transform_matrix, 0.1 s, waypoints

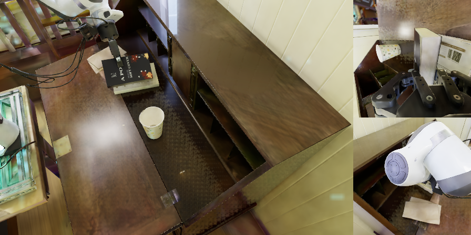R 533 48 96, -1 -80 -60, 7 60 -80, 30. Camera 435 -695 778, 24 50 -84, 90 -43 0
matrix: -0.997 0.070 -0.012 0.533 0.052 0.600 -0.798 0.048 -0.048 -0.797 -0.602 0.096; gripper: 0.030

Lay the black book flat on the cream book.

matrix: -0.995 0.099 -0.008 0.552 0.063 0.563 -0.824 0.048 -0.077 -0.820 -0.567 0.102; gripper: 0.000
